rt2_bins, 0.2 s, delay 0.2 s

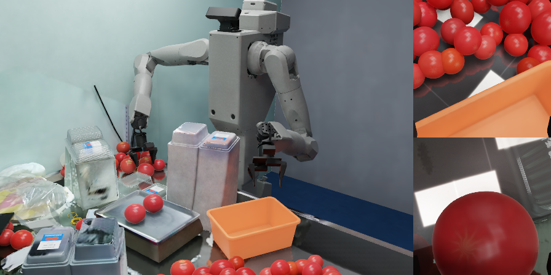R 366 -322 71, 13 31 -94, 95 -30 3, 89. L 501 478 262, 62 46 -64, 60 -80 0, 89. Base. Head 0 54. Camera 1647 1143 913, -73 -60 -34, -64 77 0

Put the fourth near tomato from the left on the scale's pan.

0 128 132 121 129 129 128 0 128 128 128 128 128 128 3 128 128 128 128 128
